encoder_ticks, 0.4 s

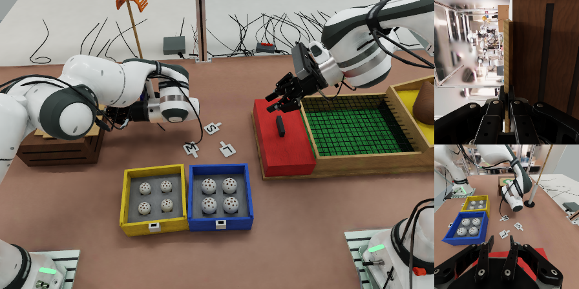R joints 23 -10 3 -145 72 139 -114, 415 -197 251, 7 73 -68, 99 -10 0, 45. L joints -31 61 -13 -78 65 58 -58, 521 382 137, -1 100 0, -1 0 -100, 6. Camera -195 7 869, 60 -4 -80, -7 -100 0
2312,1929,2081,397,2863,3630,752,45,1693,2741,1896,1161,2783,2703,1382,6

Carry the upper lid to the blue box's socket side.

2312,1929,2081,397,2863,3630,752,45,1674,2716,1890,1153,2788,2689,1394,0
